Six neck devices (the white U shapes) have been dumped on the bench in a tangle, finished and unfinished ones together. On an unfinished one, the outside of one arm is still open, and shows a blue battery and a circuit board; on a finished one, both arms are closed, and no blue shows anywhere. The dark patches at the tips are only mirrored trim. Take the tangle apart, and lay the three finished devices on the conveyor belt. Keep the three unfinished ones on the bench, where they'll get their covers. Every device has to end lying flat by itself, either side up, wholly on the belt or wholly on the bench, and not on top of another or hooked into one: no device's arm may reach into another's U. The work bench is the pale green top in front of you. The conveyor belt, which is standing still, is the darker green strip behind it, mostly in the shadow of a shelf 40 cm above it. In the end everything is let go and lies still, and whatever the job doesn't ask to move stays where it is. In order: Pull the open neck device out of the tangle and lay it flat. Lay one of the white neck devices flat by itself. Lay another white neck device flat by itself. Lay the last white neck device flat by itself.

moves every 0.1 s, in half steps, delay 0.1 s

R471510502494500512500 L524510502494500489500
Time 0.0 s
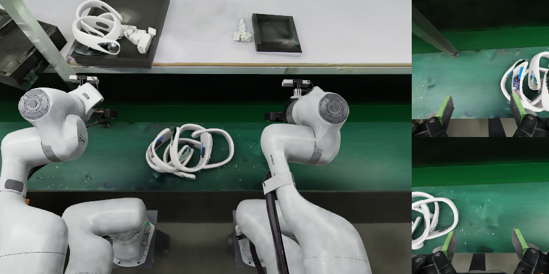C564 R571680361499588548600500501088e556637211 L405677362497587549600504500087e425636212

R441518503489500521500 L550520502489502476500
R432520504487500525500 L558522503486502473500
R418524508483500531500 L571526506484502467500
R409524510481500535500 L577524508480500462500
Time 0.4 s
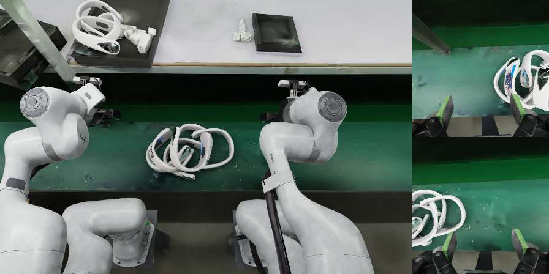C564 R565683361492589545600508502088e558636212 L410680362504589546600496499087e423634213

R419518510482500532500 L570518509483500465500
R417518511480500533500 L573516509480500465500
R413516512480500536500 L576516509480502462500
R423510512482502532500 L567512508481502466500
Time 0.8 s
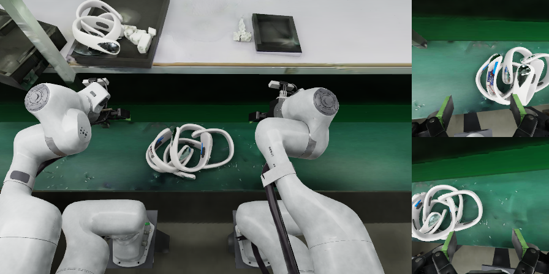C564 R553687361479590538597522502088e563632216 L420685362519590539598479499087e418631217

R420510511480502533500 L570514509481502466500
R421510513480502533500 L569512510481500466500
R424508513482500532500 L567510508481500466500
R444504513486502524500 L549504507486500475500
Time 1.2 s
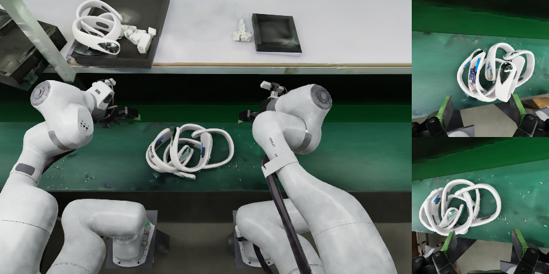C564 R542691361465589531593537500088e567628221 L429689363534589532593464500087e413627222

R453500514489502521500 L542502505487500480500
R458498515490504520500 L538498506488500481500
R459496516492504519500 L538496506490500480500
R462496517492502516500 L535496506489500483500
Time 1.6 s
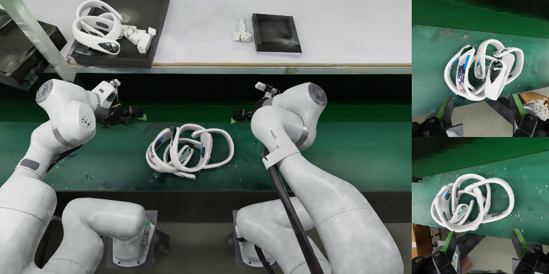C564 R535693362457587526589545498088e570625225 L435691363542587527590456502087e411624226

R467496516494502515500 L531496504491500485500
R469494516494502512500 L526496505492500486500
R472494517494504512500 L526494505493500488500
R472494517494504512500 L526494505493500488500
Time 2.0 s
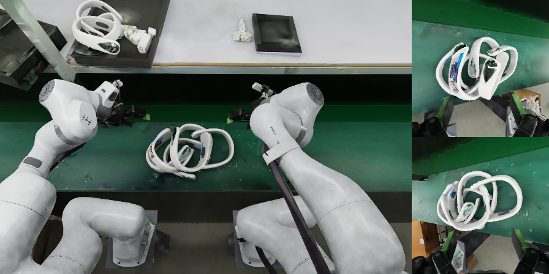C564 R531694362452585523587549498088e572624228 L438692363547585524587451503087e409623228

R474494515494504512500 L526494505493500488500
R479492516496504511500 L519494505494500489500
R484490515496502508500 L515492506495500491500
R488488514498502507500 L512490506497500492500
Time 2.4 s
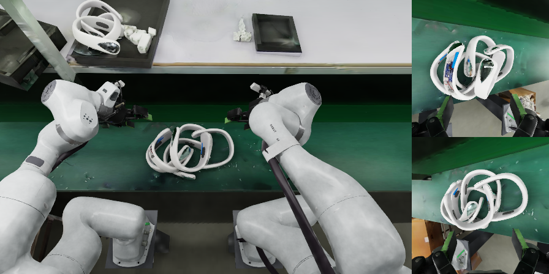C564 R529695362450584522585552496088e573623229 L440693363550584523585448504087e408623229

R491488515499502506500 L509488505498500494500
R491488515499502506500 L509488505
R491488515 L509488505
R491490512 L508490504
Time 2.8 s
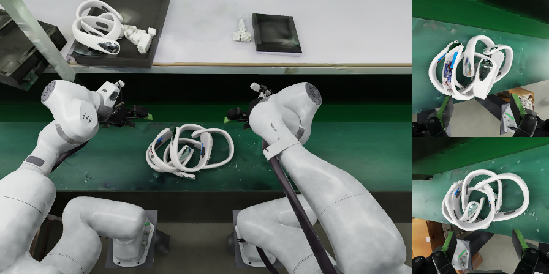C564 R528694362449583522585553496088e573622230 L441692363551583523585447505087e408622229

R495494509 L507494502
R496498505 L504498502
hold
hold
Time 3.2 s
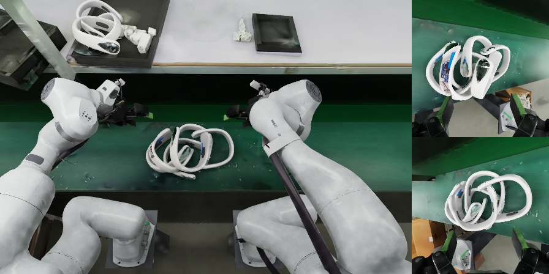C564 R527694364448582521584554496088e574622232 L442691364552582522584446505087e407622230

hold
hold
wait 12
R474512490499494498490
R448524485497488500490
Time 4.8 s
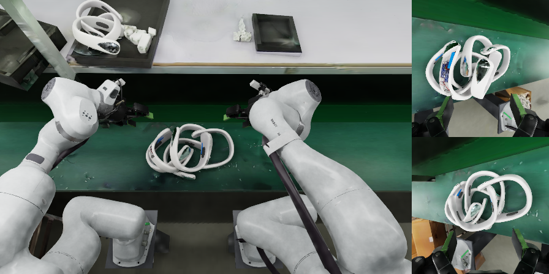C564 R527694364448582521584554495088e574621232 L442692364552582522584446505087e407622231

R428534480497484500490
R417544478496482498489
R414552481495480496490
R421554486495480496490
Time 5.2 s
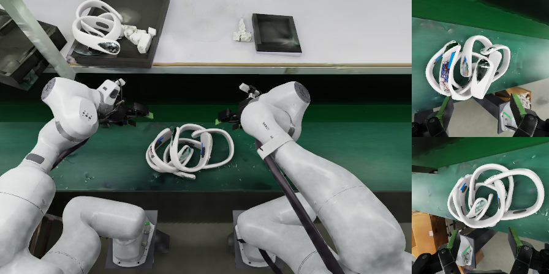C564 R517696360445582517583555501073e576621234 L442692364552582522584446505087e407622231

R420558489495480496490
R419560490495478496490
R421558490495478496491
R421560490496476495500
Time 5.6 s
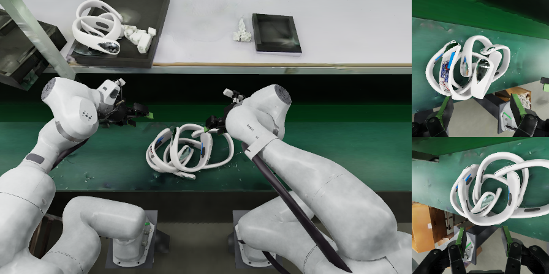C564 R505701357444582510583555506058e577618240 L442692364552582522584446505087e407622231

R419560490496476495500
R421556493498476497500
R417554494498476497500
R418554498498476497500
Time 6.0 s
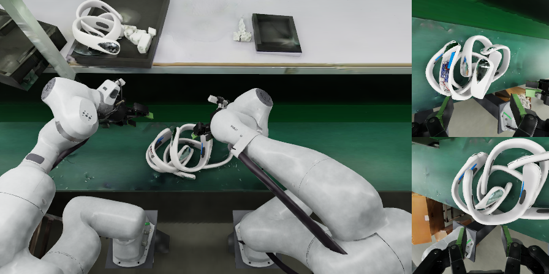C564 R493708353444583503582555513058e576615249 L442692364552582522584446505087e407622231

R422552500496476495500
R441544506498480497500
R451542508498482497500
R456540509499484498500
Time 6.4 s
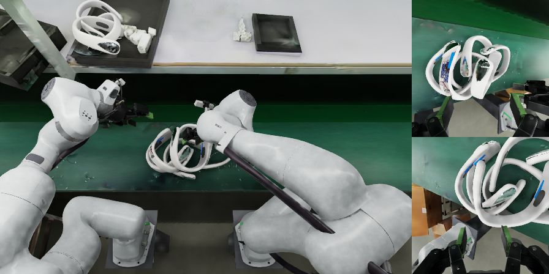C564 R483713351444583497581555519058e572611258 L442691364552582522584446505087e407622231

R461538508499486498500
R464536505499486498500
R468532507500488497500
R473530508500488497500
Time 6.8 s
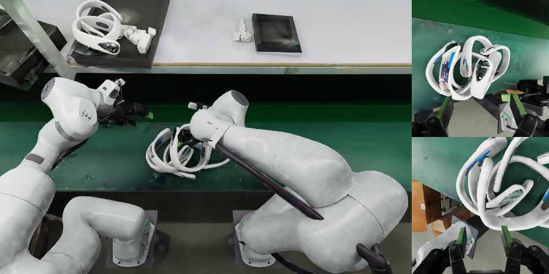C564 R478717350445583493580555522058e569610263 L442691364552582522584446505087e407622230

R475528510502490499500
R476528508500490500500
R476528508500490500500
R479526509502490499500
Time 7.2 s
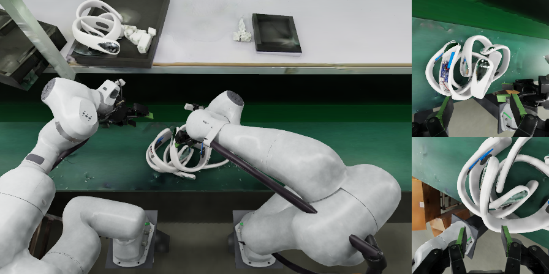C564 R475718350445583492580555524058e566610266 L442692364552582522584446505087e407622230

R485524509502492499500
R487520510502494499500
R490518510502494499500
R492516509502494499500
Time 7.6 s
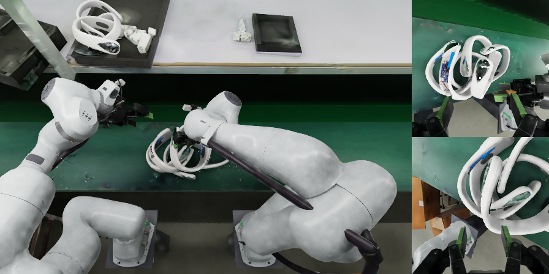C564 R474719349445583491580555525058e565609267 L442691364552582522584446505087e407622230

R492516509502494499500
R492516509
R495512509
R498508507
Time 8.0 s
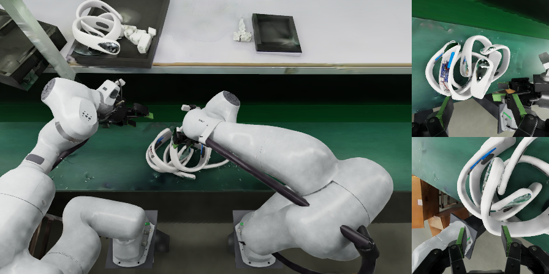C564 R473721350446583490579555527058e564609269 L442691364552582522584446505087e407622230

hold
hold
R503494498
R505494496
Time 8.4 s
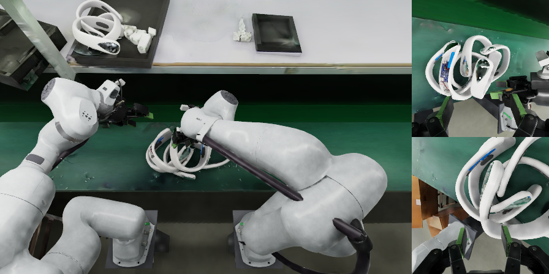C564 R473722351446584490579554527058e562609271 L442691364552582522584446505087e407622230

R505494496
R505494496
R505494496
R505494496
R505494496
R504494495
R504496495
R502498493
R502500493
R504502492
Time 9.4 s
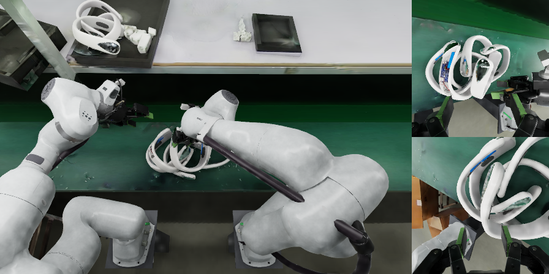C564 R473721351446583490579555527058e562609270 L442691364552582522584446505087e407622230

R504502495
R502502496
hold
hold
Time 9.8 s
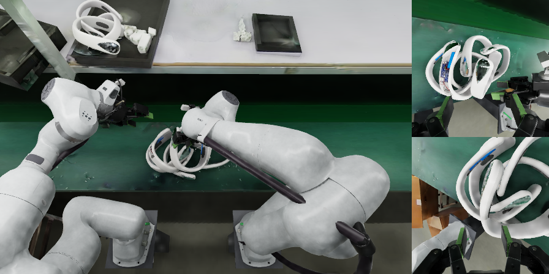C564 R473721351446583490579555527058e563609270 L442691364552582522584446505087e407622230

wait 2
R485524497
R472544494
R472548497
R468560502
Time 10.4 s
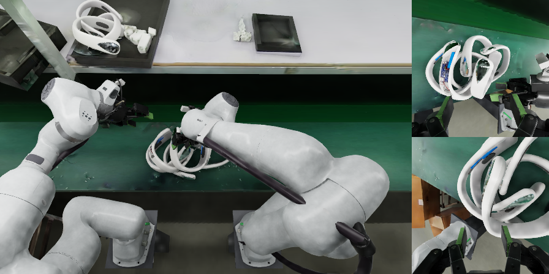C564 R472722349445583490579556526058e562609270 L442691364552582522584446505087e407622230

R467564506499498496500
R466564509
R466560511
R467552516
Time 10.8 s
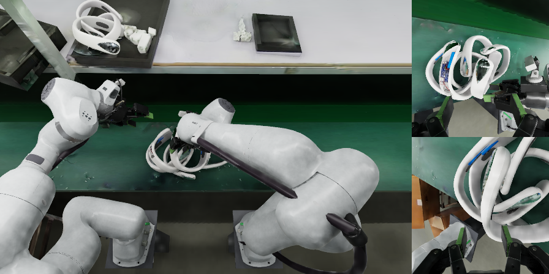C564 R469728347445583489579556525058e559609273 L442691364552582522584446505087e407622230

R468544517
R469538519
R472532519
R474532518
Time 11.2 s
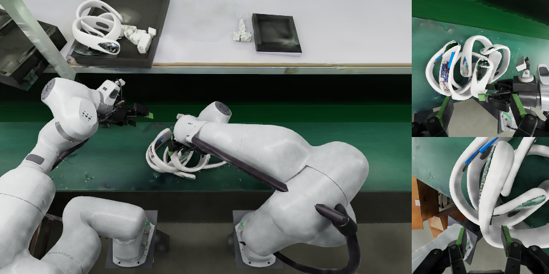C564 R467732346445583488579556525058e556609276 L442691364552582522584446505087e407622230

R474532518
R474536518
R476532518503496498500
R478528520505496496500
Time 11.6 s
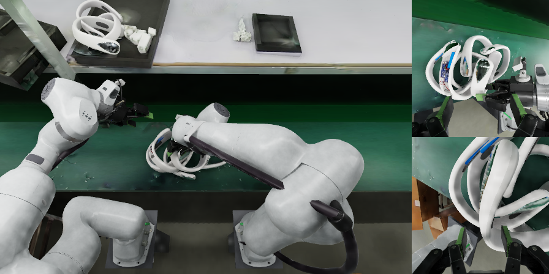C564 R466734346445583488579556525058e554609277 L442691364552582522584446505087e407622230

R480524520505498496460
R482522519503498498460
R482522516503498498460
R482522516503498498460
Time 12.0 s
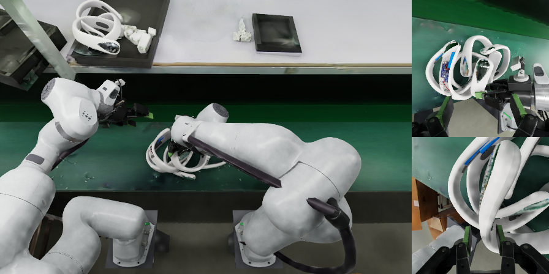C564 R465735346445583488579556525035e553609278 L442691364552582522584446505087e407622230

R485522517503498498473
R489518511500498497483
R495514509499498498485
R499510506500500500484
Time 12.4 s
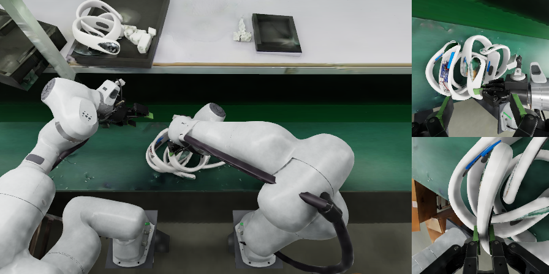C564 R463736348446583489579555527016e551609280 L442691364552582522584446505087e407622230

R502510506500500500484
R502508506
R502508506
R502508506
R502508506
R502508506
R502508506
R502508506
R502508506
R502508506
R502508506
R502508506
R502508506
R502502509
R503494513502498499490
R501474514
R498454517
R495426519
R495402516
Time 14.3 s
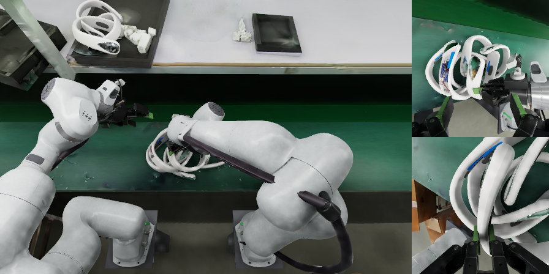C564 R462735349446584489579555527016e551609281 L442691364552582522584446505087e407622230

R502414509
R512430503
R520448500
R523462497
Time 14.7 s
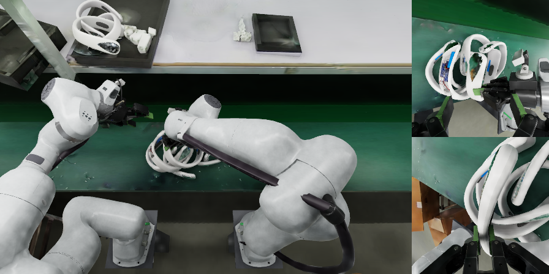C564 R459728351446583489579555527016e552609279 L442691364552582522584446505087e407622230

R523466497
R522466496
R520468497
R516474495
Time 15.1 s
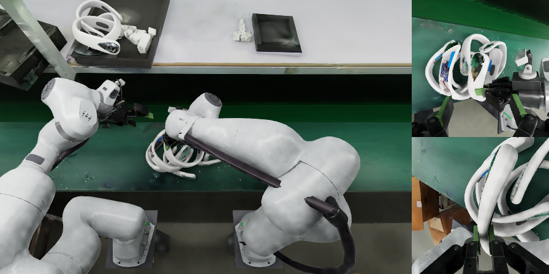C564 R460726351446584489579554528016e553609278 L442691364552582522584446505087e407622230

R511484491
R509498488
R507508489
R502512493
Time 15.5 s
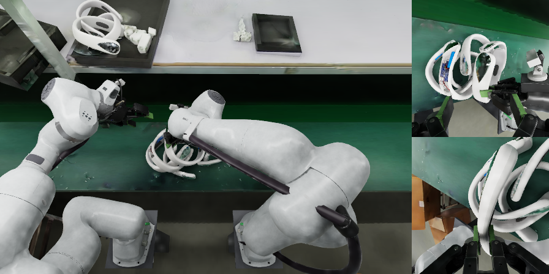C564 R462722351446583489579555528016e556609275 L442691364552582522584446505087e407622230

R499510498
R496504501
R495502504
R494502505
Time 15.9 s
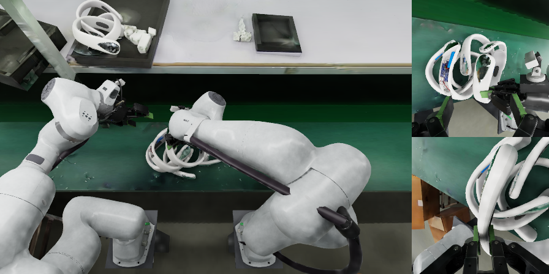C564 R463723350446584489579555527016e557609275 L442691364552582522584446505087e407622230

R494502505
R494502505
R494502505
R494502505
R494502505
R494502505
R495502504
R495502504
R495502504
R498502504
R497502502
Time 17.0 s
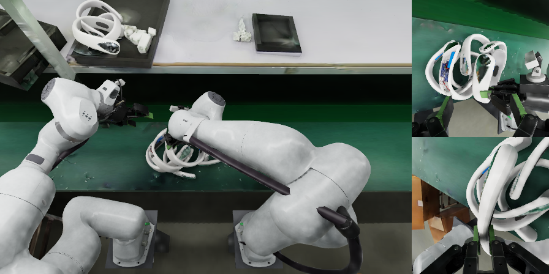C564 R462723350446584489579555528016e556609275 L442691364552582522584446505087e407622230

hold
hold
hold
hold
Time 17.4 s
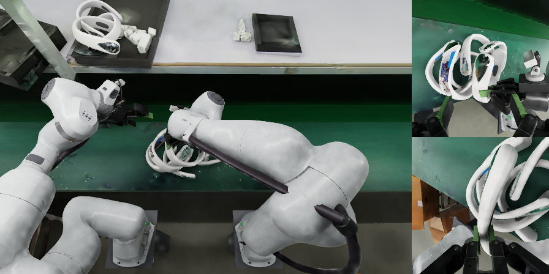C564 R462724351446584489579554528016e556609276 L442691364552582522584446505087e407622230

hold
R531492501496506495490
R560484502493510488490
R561484503494508489490
R580482499492510486490
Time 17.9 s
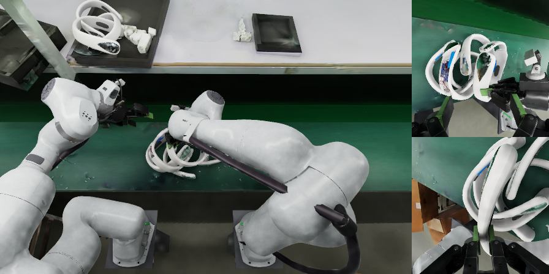C564 R464724352449585489582552524016e556609276 L442691364552582522584446505087e407622230

R596482493491512485490
R610486488488514481490
R619496486490514480490
R622504481488514479490
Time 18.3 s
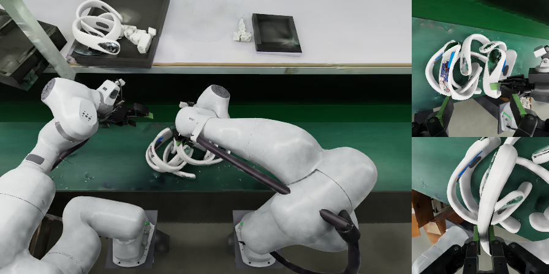C564 R474724355455589489587546516016e558609274 L442691364552582522584446505087e407622230

R621512479488514479490
R618520479488516479490
R615526479488516479490
R612530478488516479490
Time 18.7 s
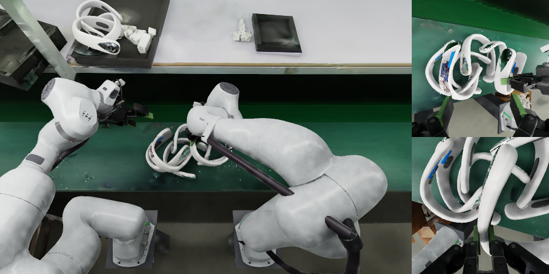C564 R489727356464592487593537507016e560609271 L442691364552582522584446505087e407622230

R610534478487516477490
R610538478487516477490
R605542479487514477490
R605548482486514478490
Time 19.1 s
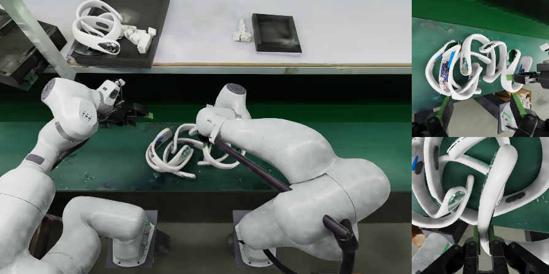C564 R503732356473595485596527497016e560609271 L442691364552582522584446505087e407622230

R603552483484516477490
R600556485484516477490
R599560487484514477490
R599562487486512478490
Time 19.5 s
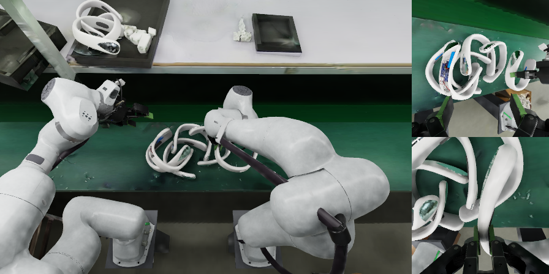C564 R516739356482597482598516487016e559609273 L442691364552582522584446505087e407622230

R598562489487512480490
R598564489489508486490
R598564492494504492490
R592562491496500495490
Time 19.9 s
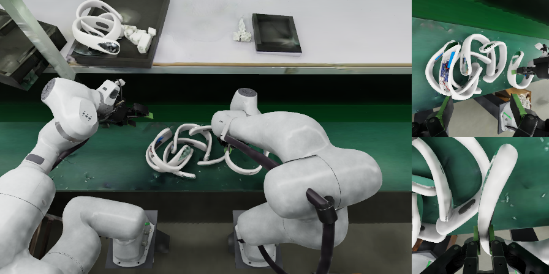C564 R529747356488597478598507480016e558609280 L442691364552582522584446505087e407622230

R588560490
R580556486499494498490
R572550485499494498490
R552534482497492500490
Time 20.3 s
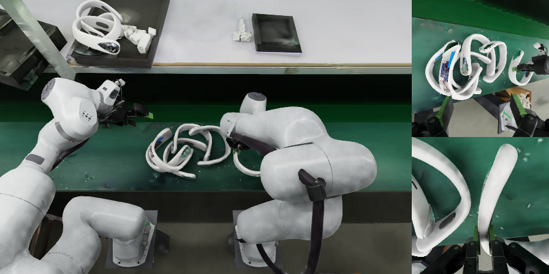C564 R539755357489597478597506478016e557610286 L442691364552582522584446505087e407622230

R544532481497492500490
R538528483497492500490
R538528483499494498490
R535526483497494500490
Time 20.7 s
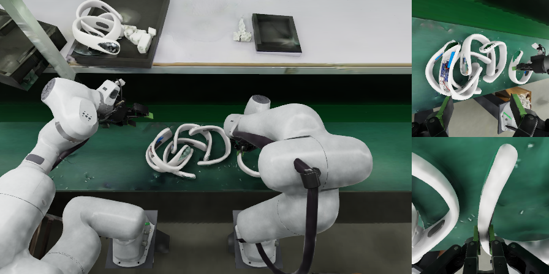C564 R544760357489597477597506478016e557611290 L442691364552582522584446505087e407622230

R532524483497494500490
R528522481498494501490
R525522483498494501490
R522522483498494501490
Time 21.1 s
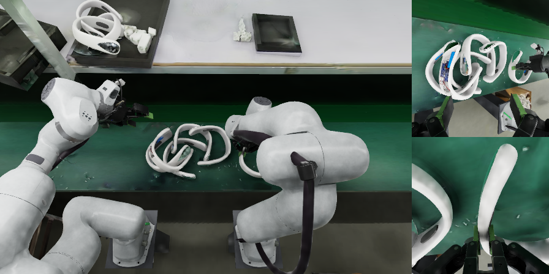C564 R546762358490597477597505478016e556611293 L442691364552582522584446505087e407622230

R521524481498494501490
R518518481497494502490
R515512481497494502490
R514508482498496504490
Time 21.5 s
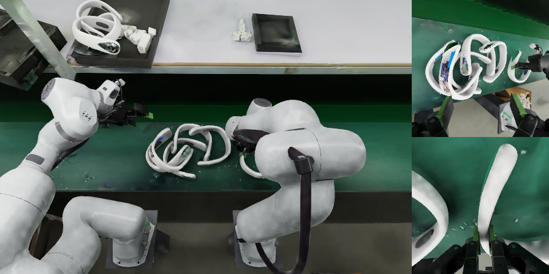C564 R548765357491597477598504479016e556612295 L442691364552582522584446505087e407622230

R512504483
R511502484
R511504484
R509502483
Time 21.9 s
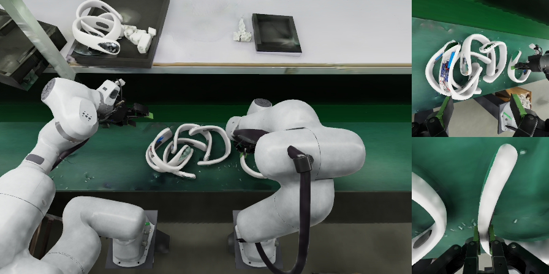C564 R548765357491597477598505480016e556612296 L442691364552582522584446505087e407622230

R505502484
R500500490
R496498495
R494496499
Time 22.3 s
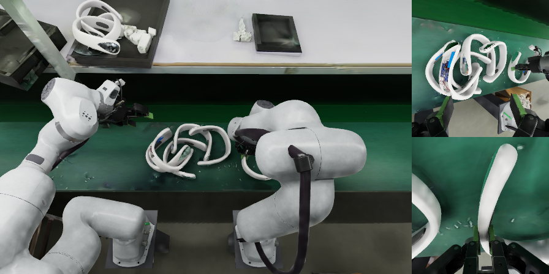C564 R550766355490597476598506480016e556612296 L442691364552582522584446505087e407622230

R496496501
R496496501
R496496501
R496496501
R497496500
R497496500
R497496500
R497496500
R497496500
R497496500
hold
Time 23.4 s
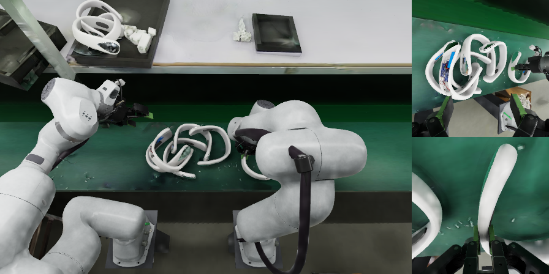C564 R550766356489597476598506480016e556612295 L442691364552582522584446505087e407622230

hold
hold
hold
hold
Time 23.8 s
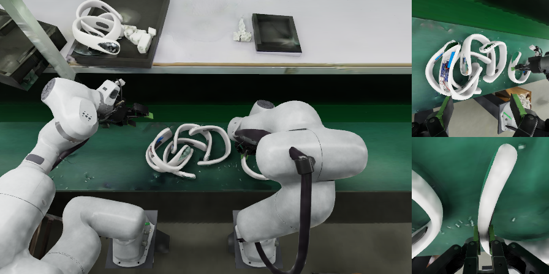C564 R549766355489597477598506480016e556612295 L442692364552582522584446505087e407622230

hold
hold
R500500500499500498540
R500500500499500498540
R500500500499500498540
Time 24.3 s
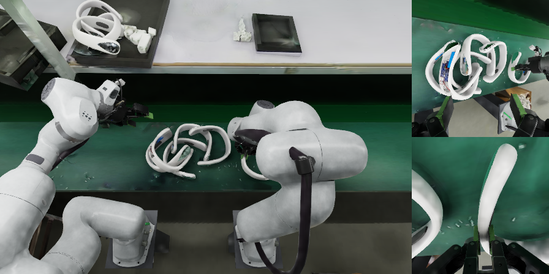C564 R549766355489597477598506481021e556612295 L442692364552582522584446505087e407622230

R500502500499500498532
R502502499499500498520
R502502499499500498508
hold
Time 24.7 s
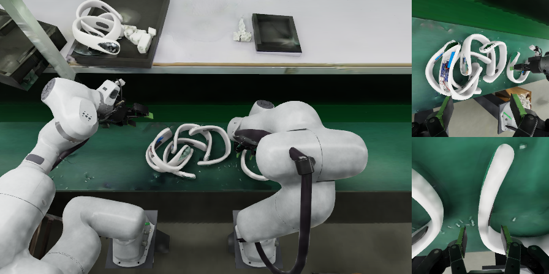C564 R549765355489597477598506481058e556612294 L442692364552582522584446505087e407622230

hold
hold
hold
hold
hold
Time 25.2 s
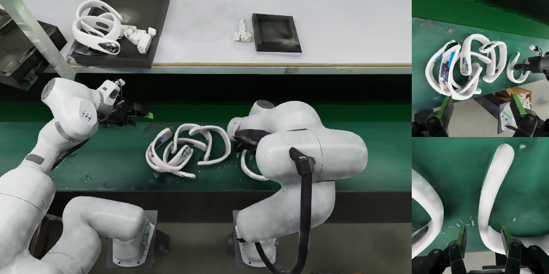C564 R549765355489597477598506480058e556612294 L442692364552582522584446505087e407622230

hold
hold
hold
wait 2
R505470509
